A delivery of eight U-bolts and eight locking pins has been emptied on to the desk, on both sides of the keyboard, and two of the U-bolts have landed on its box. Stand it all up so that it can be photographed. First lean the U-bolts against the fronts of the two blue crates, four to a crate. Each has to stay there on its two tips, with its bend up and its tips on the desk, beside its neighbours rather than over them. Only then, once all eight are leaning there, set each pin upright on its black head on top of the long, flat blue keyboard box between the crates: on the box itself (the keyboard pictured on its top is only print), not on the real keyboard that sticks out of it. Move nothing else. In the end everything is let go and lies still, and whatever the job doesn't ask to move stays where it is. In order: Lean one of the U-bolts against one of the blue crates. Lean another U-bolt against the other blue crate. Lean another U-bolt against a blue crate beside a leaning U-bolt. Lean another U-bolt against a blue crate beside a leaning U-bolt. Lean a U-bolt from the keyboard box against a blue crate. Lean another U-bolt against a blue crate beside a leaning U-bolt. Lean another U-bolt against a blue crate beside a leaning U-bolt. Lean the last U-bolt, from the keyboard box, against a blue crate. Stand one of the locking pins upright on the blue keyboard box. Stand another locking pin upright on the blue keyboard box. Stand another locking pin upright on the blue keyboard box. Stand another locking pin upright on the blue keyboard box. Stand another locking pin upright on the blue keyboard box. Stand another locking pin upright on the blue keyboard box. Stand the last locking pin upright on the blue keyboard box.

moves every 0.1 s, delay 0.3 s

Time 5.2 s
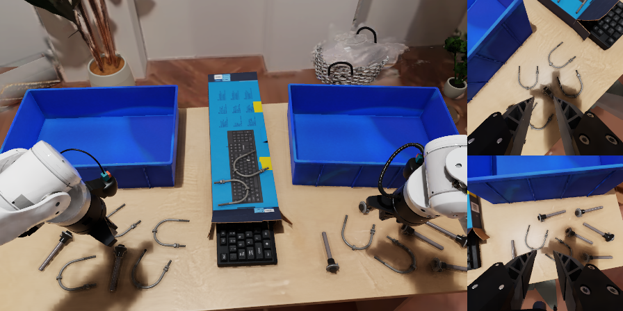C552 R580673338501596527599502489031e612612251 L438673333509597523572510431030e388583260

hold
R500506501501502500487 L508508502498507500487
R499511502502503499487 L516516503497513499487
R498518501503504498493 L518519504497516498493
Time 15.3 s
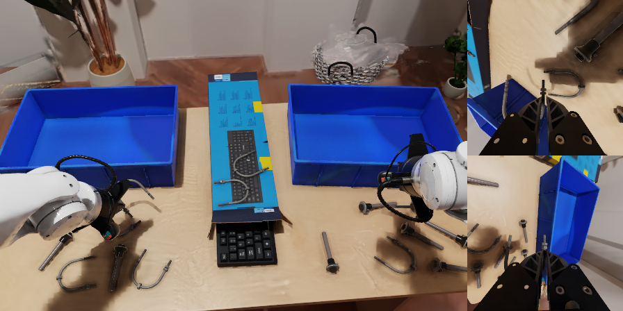C552 R586656357509579560490440580005e617586252 L437687356514586548422540451005e397579273

R503513508500484489496 L490497507506506507496
R503515506499485489496 L490497508507506507496e497502497
R502515506500485489496 L491497508507506507496e497503497
R501515506500485488496 L491499507506506507496
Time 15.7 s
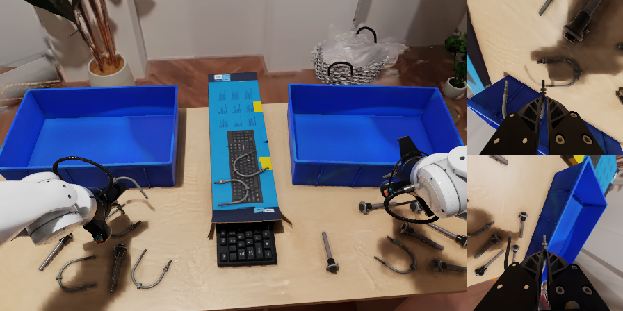C552 R588661361508578562463444574005e616586254 L433687358511583555415536462005e397579273

R501516505500485488496 L491499506506506507496
R500515505500484489496e498508504 L490499506506506507496
R502515504500484488496e498509503 L491499507506506508496
R501514506501485489496 L491500508506505508496
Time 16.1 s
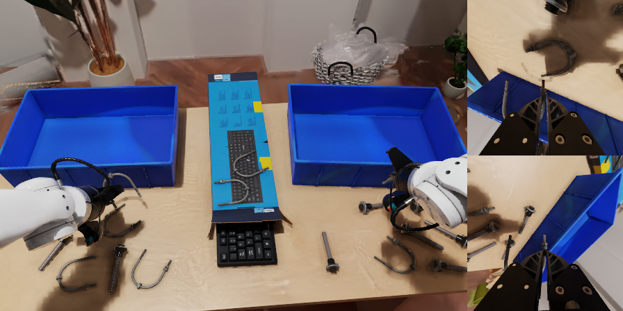C552 R589667364507577564439453563005e615587256 L428686362507578562408529473005e397579272

R500514506500485489496 L491500507505505508496
R501516505500485488496 L490502506505505508496
R501515505501485488496 L491502507506505508496
R501516504500485488496 L491504507505506509496
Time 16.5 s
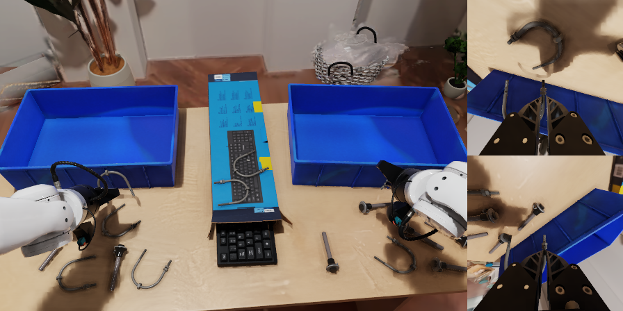C552 R589673366504576565419465546005e614589258 L424685364503573568404520483005e398579273

R501516505500485487496 L491505508505506509496
R501517507501485487496 L492508509505504508496
R501518507500485488496 L495513507504504507496
R501518506500489490496 L498512504502503504496
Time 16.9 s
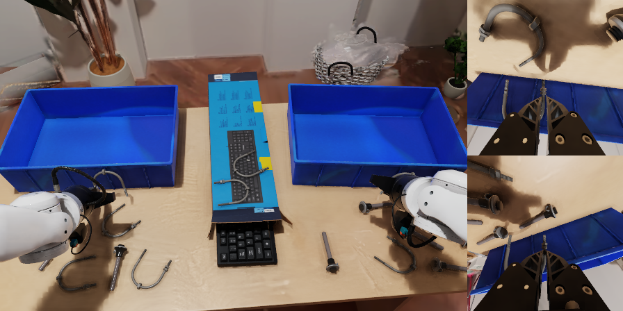C552 R589679368503574567406480526005e612590261 L420686368500567574401508492005e399581275

R501514506501493493496 L499510502
R500512505500494495496e495509505 L501506503
R501509505500495496496 L502504503500500501496
R500505504501497498496 L502502502
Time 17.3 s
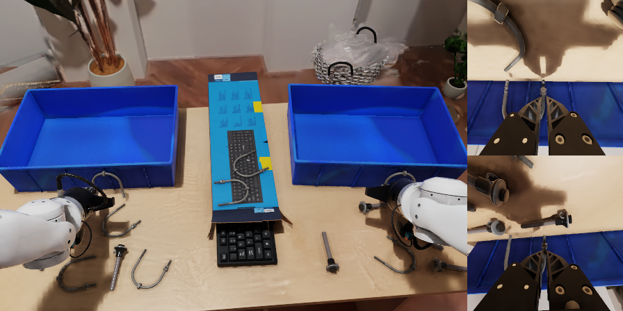C552 R589686370502573568400495509005e609592266 L417690370497564577400501496005e402584278

R499504504 L502502502
R500505504 L501503502
R499506504 L502503502
R500506504 L502503502
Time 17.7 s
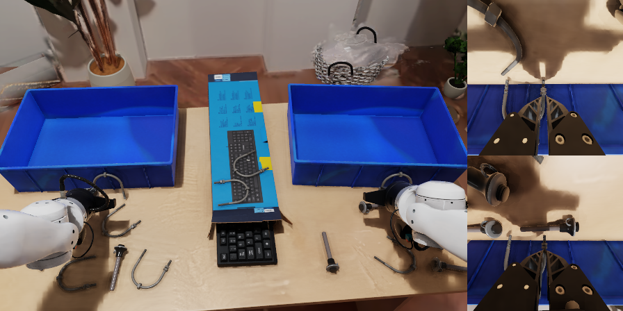C552 R590689372502573568400500503005e608594267 L417692371497564577400499496005e403585279

R499504503 L502502502
R500502502 L502501501
hold
hold
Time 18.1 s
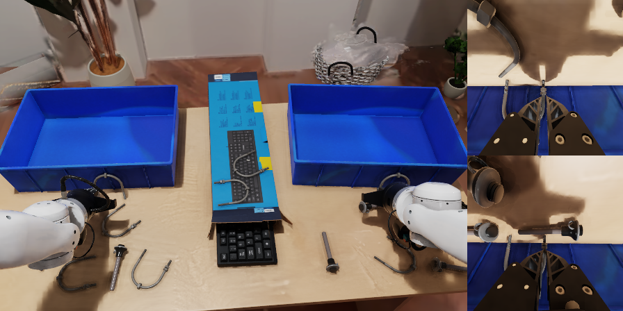C552 R590692373502573568400500502005e607595269 L417693371496564577400499496005e404586280

hold
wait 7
R499500499
hold
R499500499499500500514 L500500500500500500514
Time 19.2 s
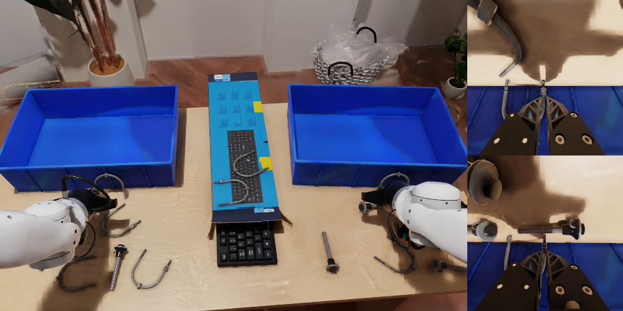C552 R590692374502573569400500503005e606596269 L418693371497564577400499496005e404587280

R499500499499500500510 L500500500500500500510
R500499500500500500507 L499499500500500500506
R500498502
R500498501
hold
R500493488 L500494489
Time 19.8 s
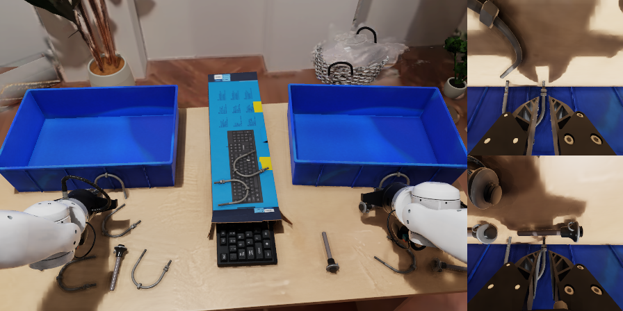C552 R589692373502573568400500502014e607596269 L418694371497564577400500497014e404586280

R499487475 L500490478
R491487469499500500500 L499492476497498496500
R483488470498501501500 L499494480495496493500
R479489471 L499494482495495492500
R476491473497501502500 L499496484494495492500
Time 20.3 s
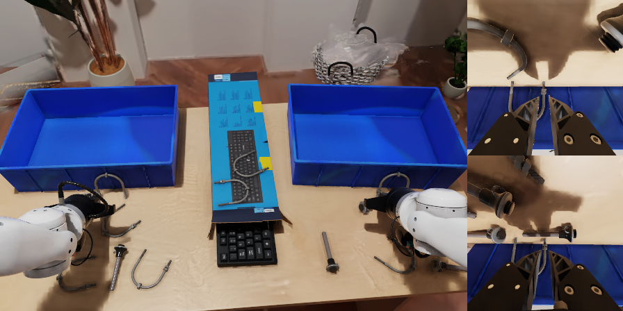C552 R589689367503573568400500503014e610593264 L418692366497565576400500496014e401584277

R473492475496502502500 L498498487493495492500
R470492477497502502500 L498497490494495493500
R480494486e502503495 L500497494497497495500
R478496489498501501500e500505500 L500498493497497495500
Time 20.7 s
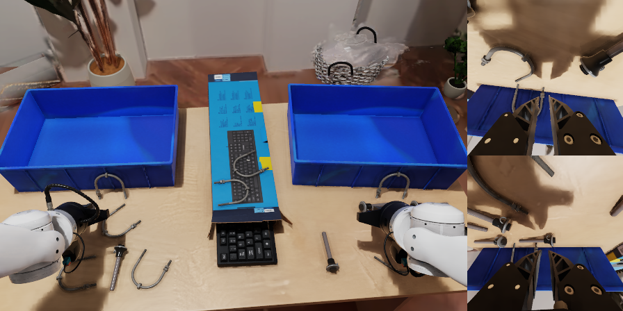C552 R581686355503576565400499506014e614591258 L418691358500572570401511489014e396580272

R472498487496502501500 L499499490494495494500
R461498484496501502500 L498498489493494493500
R475498490 L499497495497497495500
R475500491498501502500 L499498494497496496500
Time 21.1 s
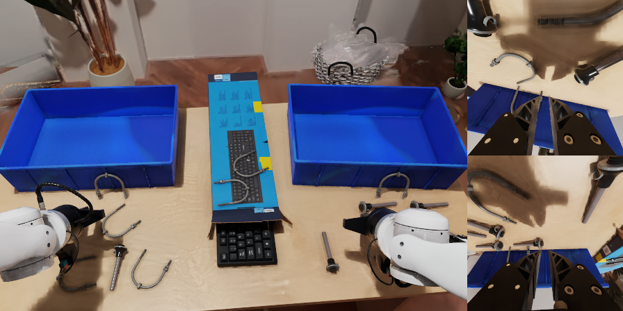C552 R572684349504578562400499509014e614592257 L417691354502577564403518482014e394579268

R470500490497503501500 L499500490494495494500
R461499488496502502500 L499499489493494493500
R473499492497501501500 L498498494496496496500
R475500494498501501500 L499498494496496496500
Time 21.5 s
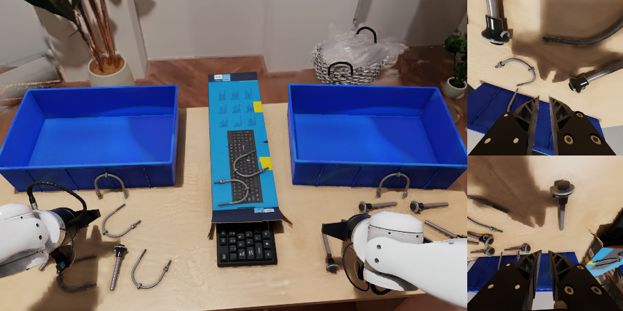C552 R561683344505581559401497512014e612593262 L417691350504581558406523474014e392578265

R469501492497502501500e487512515 L499499490494495495500
R461500490496502502500e483514519 L498499489494494494500
R473500494497501502500 L499498494496496496500e495503492
R474500495498501501500 L498499494496496497500
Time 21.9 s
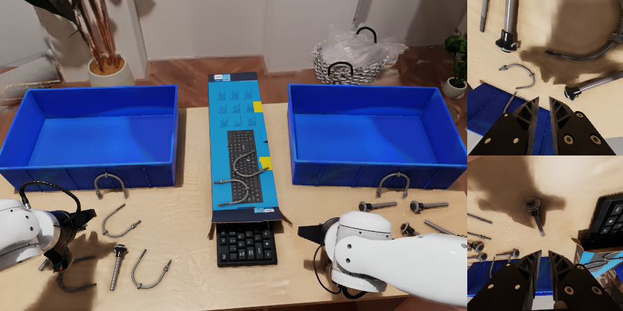C552 R550683341506583555401497515014e607594269 L416691346507585552410528466014e390578263

R470501493497503500500 L499501490494494495500
R461501492496502501500 L498502487493493494500
R475501495 L498499494496496497500
R476501496498501501500 L497498495496496497500
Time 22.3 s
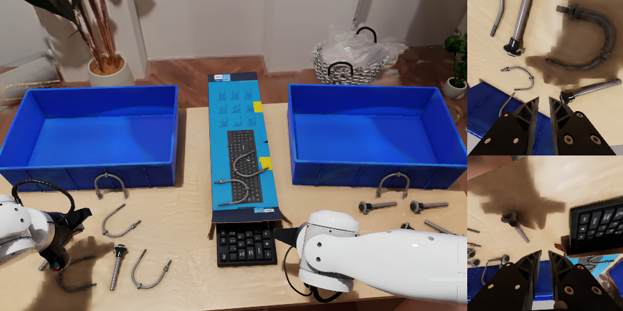C552 R538683338506586551402496518014e601598275 L416691342509589545415531457014e388578260

R471502494497503501500 L497499491494494496500
R462501493497503501500 L496500490493493496500
R475501496498502501500 L498499494496496497500
R475501496497502501500 L497499494496496497500
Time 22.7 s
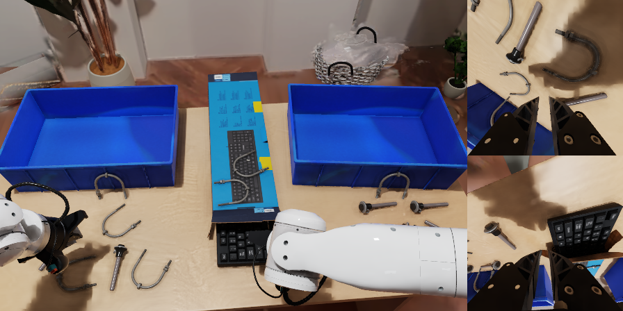C552 R526684335507588547402496521014e593600282 L416691337512592538420532448014e387578258

R471502494496503501500 L497500490493494496500
R461502493497502501500 L497500490493493496500
R476502496e475496512 L497499495496495498500
R475502495497502501500e475493511 L497500494495495498500
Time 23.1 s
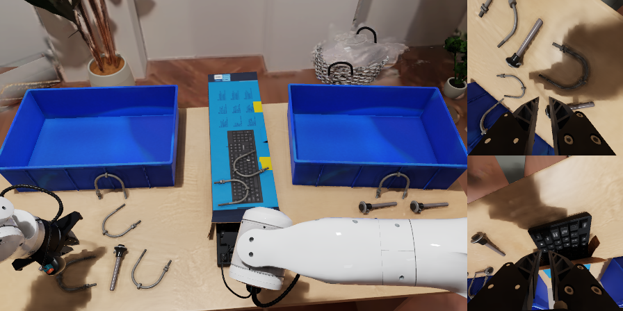C552 R515684333508590543403496525014e583602287 L415692333514594531426531440014e387578257

R472501496497503500500 L498500491493494497500
R464501494497503500500 L497500490493493496500
R476501496498502500500 L498499494496495498500
R475502495498502501500e473493507 L497500494495495498500
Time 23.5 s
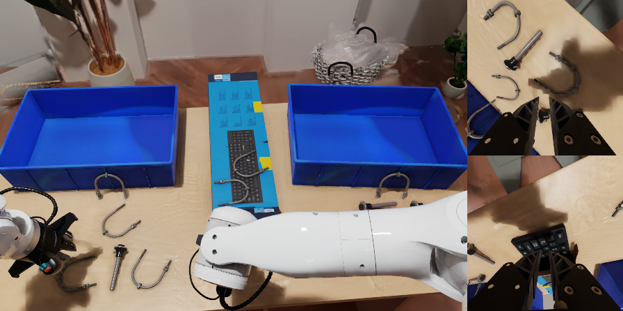C552 R503685330508592539404496528014e572602292 L414692329516596523433528431014e386578256

R470504493497503501500e466492507 L498500491493494497500
R464502494497503500500 L496501489492493497500
R477502497498502500500 L498502492495496499500
R476503495498502500500 L498502492495496499500
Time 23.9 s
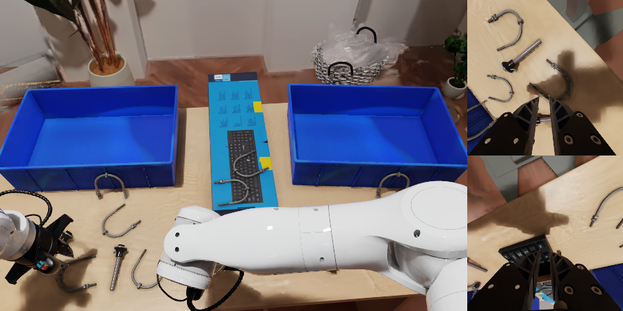C552 R491686327509593535405497531014e560603295 L414692325519597516440524424014e386578256

R471506493497503500500e466496500 L498502489493494498500e499505499
R463506489496503501500e460495498 L497503488492493498500e499506499
R479503498 L498502493495495498500
R481506497499502500500 L498503492494495498500
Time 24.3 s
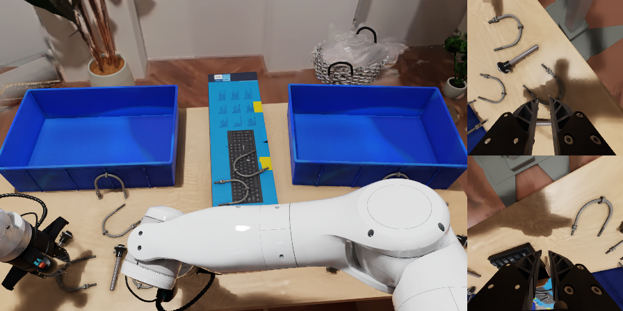C552 R480687324510594531406498534014e548603296 L413692321521597509447519417014e386579256

R481510494498503500500 L498504490493494498500
R479511491498502500500e474500494 L498504490493495499500
R484509495e478497495 L498503492494496499500
R491503500 L498502496497498500500
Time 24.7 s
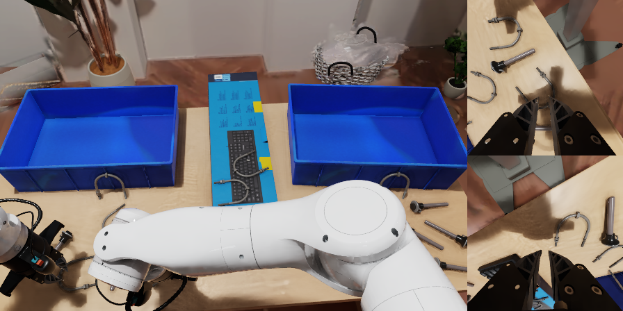C552 R470689322510595528407499537014e537602295 L413693317524597502455512412014e386580256

R496506501499501500500 L499505497497498500500
R498509501 L500507497497497500500
R498510500 L500508497497497500500
R497509499 L500507497497498500500
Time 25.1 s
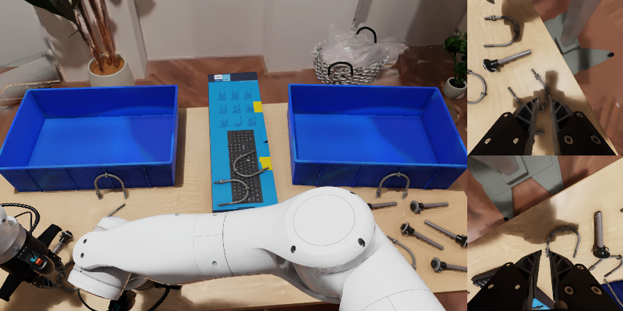C552 R464692320511596527408500539014e529603293 L413694315525597496460507409014e387580258

R497509499 L499506497497498500500
R498508500e493500498 L499506497497498500500
R498508500e494499498 L500506497497498500500
R499504502 L500505498
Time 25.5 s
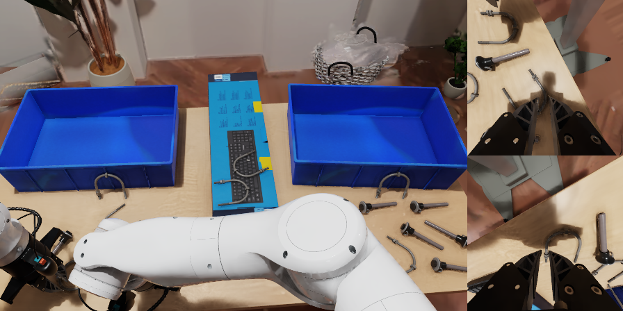C552 R463696320511596526408500539014e528604292 L413697314526596493463503407014e388581260

R499502501 L499503499
hold
hold
hold
